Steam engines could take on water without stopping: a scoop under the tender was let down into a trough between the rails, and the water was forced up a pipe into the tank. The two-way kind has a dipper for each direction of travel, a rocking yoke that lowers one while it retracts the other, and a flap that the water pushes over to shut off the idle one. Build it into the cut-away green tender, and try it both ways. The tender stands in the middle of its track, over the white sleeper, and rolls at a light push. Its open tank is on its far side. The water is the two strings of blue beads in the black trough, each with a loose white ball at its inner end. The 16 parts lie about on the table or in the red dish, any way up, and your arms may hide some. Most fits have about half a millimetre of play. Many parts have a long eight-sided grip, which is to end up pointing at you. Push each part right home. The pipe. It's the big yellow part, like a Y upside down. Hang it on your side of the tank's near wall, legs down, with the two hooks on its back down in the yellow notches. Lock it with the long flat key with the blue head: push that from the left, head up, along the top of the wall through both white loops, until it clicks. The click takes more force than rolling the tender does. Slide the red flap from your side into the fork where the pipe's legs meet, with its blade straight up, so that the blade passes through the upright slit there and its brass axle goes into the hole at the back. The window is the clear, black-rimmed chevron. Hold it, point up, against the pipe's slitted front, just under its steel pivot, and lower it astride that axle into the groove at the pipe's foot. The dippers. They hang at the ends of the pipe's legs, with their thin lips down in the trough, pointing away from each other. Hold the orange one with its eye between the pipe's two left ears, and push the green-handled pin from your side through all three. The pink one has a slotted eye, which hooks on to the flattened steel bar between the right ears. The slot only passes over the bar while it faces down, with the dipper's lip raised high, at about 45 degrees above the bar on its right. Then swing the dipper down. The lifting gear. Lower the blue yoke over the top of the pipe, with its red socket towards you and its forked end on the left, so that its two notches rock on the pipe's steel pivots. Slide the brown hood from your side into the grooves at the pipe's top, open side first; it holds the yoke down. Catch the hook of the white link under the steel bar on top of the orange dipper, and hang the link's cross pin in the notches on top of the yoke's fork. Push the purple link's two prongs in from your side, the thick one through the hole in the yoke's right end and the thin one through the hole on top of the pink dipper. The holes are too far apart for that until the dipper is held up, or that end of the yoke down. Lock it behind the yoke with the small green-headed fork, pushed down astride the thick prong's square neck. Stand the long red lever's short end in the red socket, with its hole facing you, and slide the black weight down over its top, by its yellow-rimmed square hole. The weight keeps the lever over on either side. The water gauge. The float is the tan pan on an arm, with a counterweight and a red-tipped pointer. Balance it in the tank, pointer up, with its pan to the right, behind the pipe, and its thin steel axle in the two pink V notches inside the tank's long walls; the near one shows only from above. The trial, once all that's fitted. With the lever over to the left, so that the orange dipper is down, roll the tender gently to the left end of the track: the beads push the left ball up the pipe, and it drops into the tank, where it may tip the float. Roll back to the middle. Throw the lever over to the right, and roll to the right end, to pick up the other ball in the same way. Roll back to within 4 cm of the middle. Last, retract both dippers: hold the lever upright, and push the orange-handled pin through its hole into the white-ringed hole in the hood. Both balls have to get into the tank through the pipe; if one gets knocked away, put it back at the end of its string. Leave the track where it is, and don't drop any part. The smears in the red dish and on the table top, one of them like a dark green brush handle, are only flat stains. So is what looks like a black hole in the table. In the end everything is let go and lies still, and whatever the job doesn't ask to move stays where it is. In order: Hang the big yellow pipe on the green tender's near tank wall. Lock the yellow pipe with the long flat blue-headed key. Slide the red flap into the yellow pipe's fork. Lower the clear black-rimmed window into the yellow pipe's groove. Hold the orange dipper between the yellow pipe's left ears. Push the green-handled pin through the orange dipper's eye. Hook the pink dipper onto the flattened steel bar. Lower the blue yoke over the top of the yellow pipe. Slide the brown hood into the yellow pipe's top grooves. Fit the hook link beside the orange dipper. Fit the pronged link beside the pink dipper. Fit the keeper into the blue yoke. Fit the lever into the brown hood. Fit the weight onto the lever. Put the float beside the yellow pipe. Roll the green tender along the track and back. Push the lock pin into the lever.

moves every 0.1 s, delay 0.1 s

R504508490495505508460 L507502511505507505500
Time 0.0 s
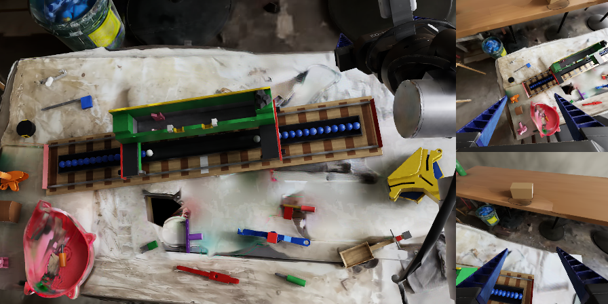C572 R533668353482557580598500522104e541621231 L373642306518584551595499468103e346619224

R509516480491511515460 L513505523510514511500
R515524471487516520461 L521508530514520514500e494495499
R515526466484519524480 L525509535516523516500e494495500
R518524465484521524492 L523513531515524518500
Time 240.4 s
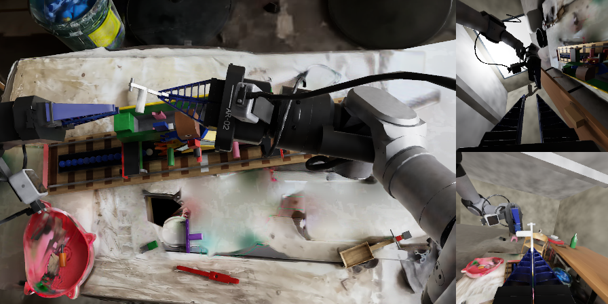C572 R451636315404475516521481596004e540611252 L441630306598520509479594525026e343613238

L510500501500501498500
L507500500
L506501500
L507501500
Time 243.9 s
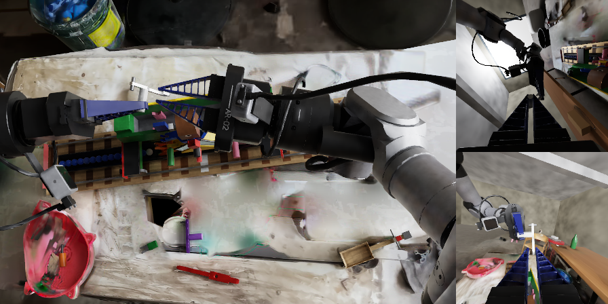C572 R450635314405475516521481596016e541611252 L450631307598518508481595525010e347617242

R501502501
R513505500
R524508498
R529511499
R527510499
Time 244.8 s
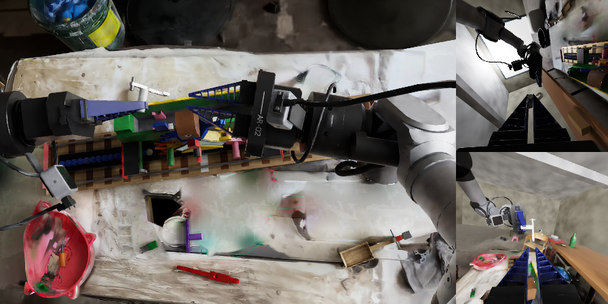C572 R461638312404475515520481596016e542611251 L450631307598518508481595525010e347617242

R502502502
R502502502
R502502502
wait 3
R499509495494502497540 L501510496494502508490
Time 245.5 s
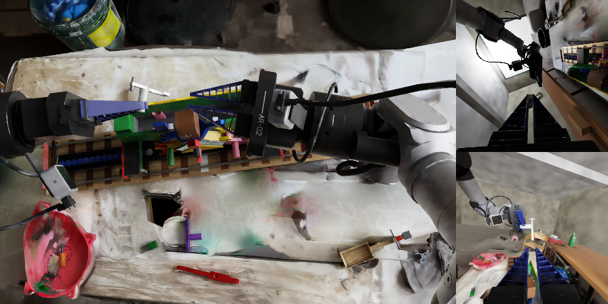C572 R461639313404475516521481596016e543610250 L450631307598518508481595525010e347615243

R498518490488504495540 L503519491489504517490
R497527482482506493540 L502528490490503525490
R496533478478507491540 L498539488489502530490
R495539472474508490540 L490542490493498530490
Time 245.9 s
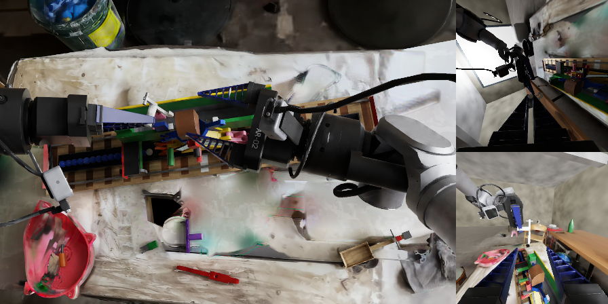C572 R461648309405488527528499596070e549609244 L449642304588547501453588511010e343606251

R494543469472510489525 L484543494497495529490
R493546466470510488509 L480542497501493525490
R493546467469510488500 L477540501505492522490
R494544468470510488500 L474542501506492517490
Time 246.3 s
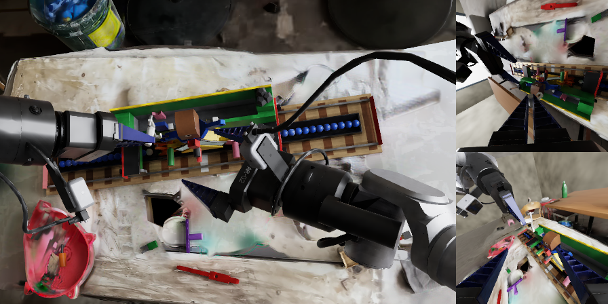C572 R459668298411518541545532583103e556605235 L440662304561579508421561502010e342598259

R494542468471510488500 L476543502507492512490e501511491
R495537472475508490500 L482548499505493507490e503517488
R494531477479506492500 L488548498503496504490
R495524483484505493500 L493544500501497502490
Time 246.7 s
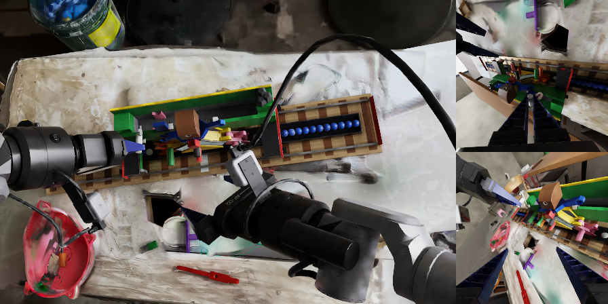C572 R457686287422548540562553557103e556605235 L430680306546586523412547498010e343602256

R495519485487504494500 L498538502
R497510491493502497500 L501530503
R498502497 L501524503
L504512502
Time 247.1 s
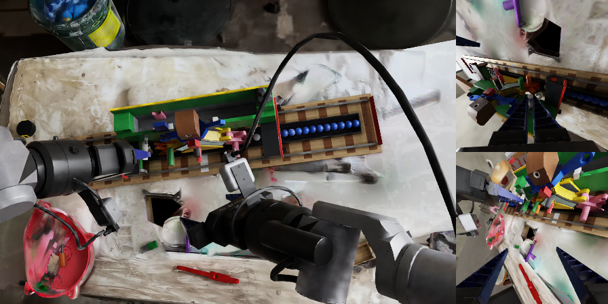C572 R455692283427559535568557546103e554607237 L428695308544586525411546497010e346609253

L504504500
L505499499
L505499499
L505499499
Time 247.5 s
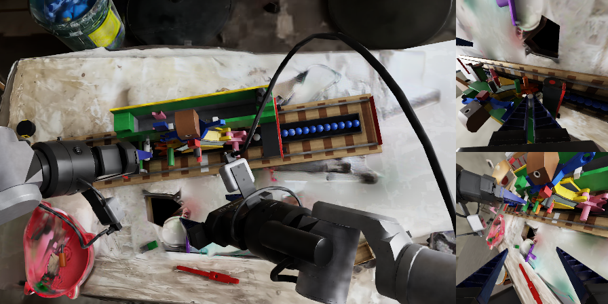C572 R455692282427559535568557546103e554607237 L427697308544587525411546496010e347610253

L505499499
L505499499
L505499499
L505499499
L505499499
L504499500
L503499500
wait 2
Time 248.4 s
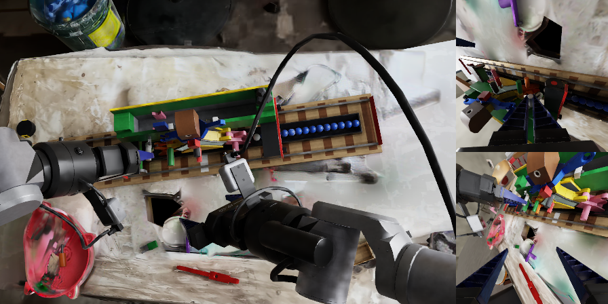C572 R455692282427559535568557546103e554607237 L428697308544586525411546496010e348610253

L501500501503498500490
L501500502506496500490
L501502498503497500490
L501501498
L503500501
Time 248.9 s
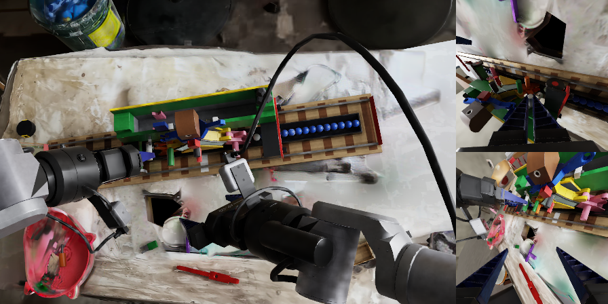C572 R455692282427559535568557546103e554607237 L429697308543585531411546496010e348613250

L506501500
L505501501
L504501501
L505501502
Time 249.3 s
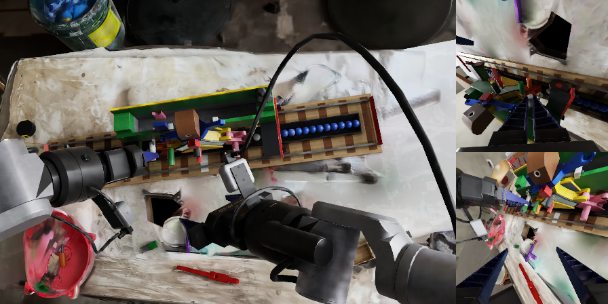C572 R455692282427559535568557546103e554607237 L430697308543585531412546496010e349614250

L505501502
L503498501
L502495501500500499490
L503492501
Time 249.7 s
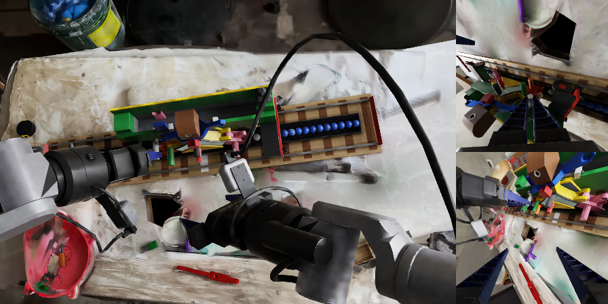C572 R455692282427559535568557546103e554607237 L432697308543585531412547495010e350614251

L502491501
L500490501
L499489501
L499493501
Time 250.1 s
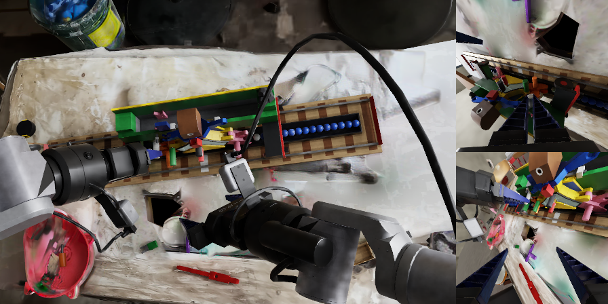C572 R455692282427559535568557546103e554607237 L433694308544584531412547495010e350614251

L499498501
L498499501
L498499501
L499499501
L499499501
L498499501
L498499501
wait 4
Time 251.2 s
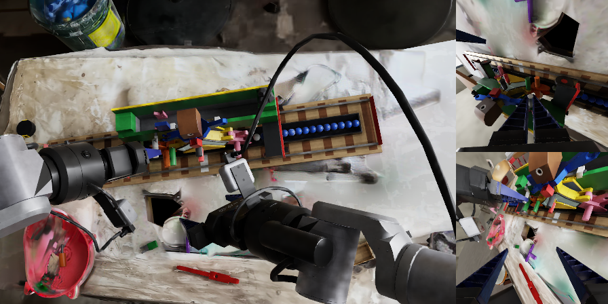C572 R455692282427559535568557546103e554607237 L433693308544584531412548496010e349613251

hold
hold
hold
hold
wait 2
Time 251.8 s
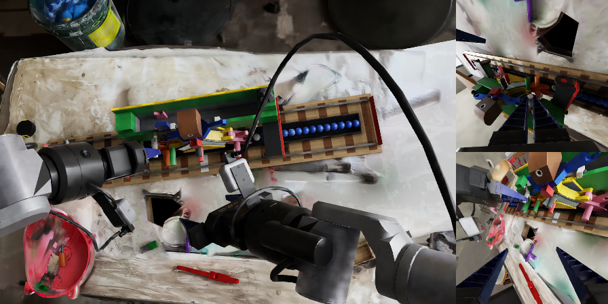C572 R455692282427559535568557546103e554607237 L433693308544584531412548496010e349613251

hold
L501501501500500502490
L502501501500500505490
L507501499499500506490
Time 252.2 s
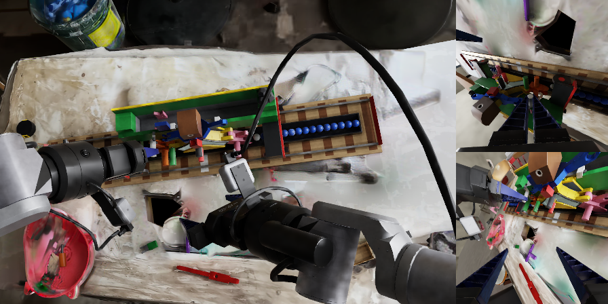C572 R455692282427559535568557546103e554607237 L432693309541586531411545495010e350613252

L509500498499500506490
L507500499499500504490
L507500499499500504490
L506501499499499506490
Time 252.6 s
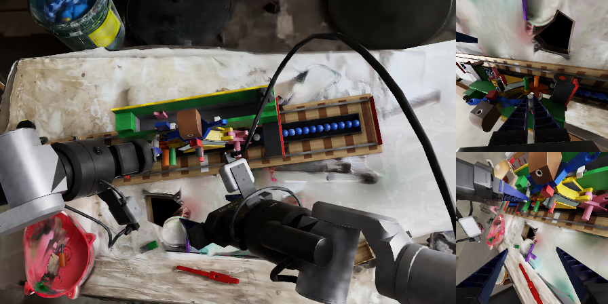C572 R455692282427559535568557546103e554607237 L433693309533589531407537494010e354615255

L508501499499499506490
L507501499499500507490
L505500499499500504490
L505500499
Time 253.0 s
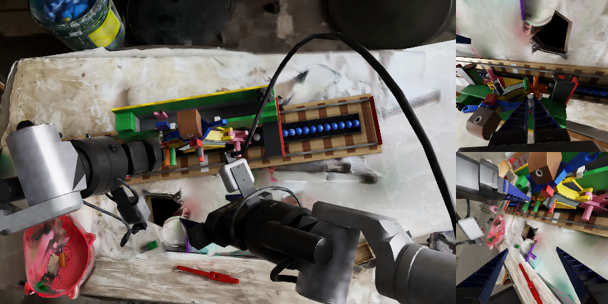C572 R455692282427559535568557546103e554607237 L434694309524592530404527493010e359616258

L503501498
L504501498
L504500498
L504500498
L504500498
L504500498
L504500498
L503500499
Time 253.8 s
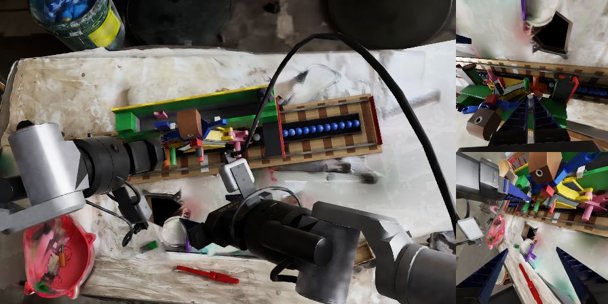C572 R455692282427559535568557546103e554607237 L434694309524592530404527493010e360616258

hold
hold
hold
hold
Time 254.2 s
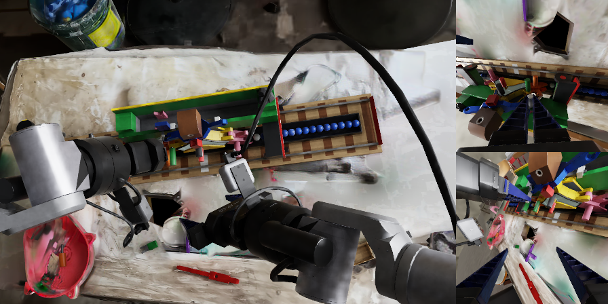C572 R455692282427559535568557546103e554607237 L435694309524592530404527493010e360617258

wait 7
L500501499
hold
L501502499500500502490
L501503499
L501503500499500503490
L500503499
L500503500500500502490
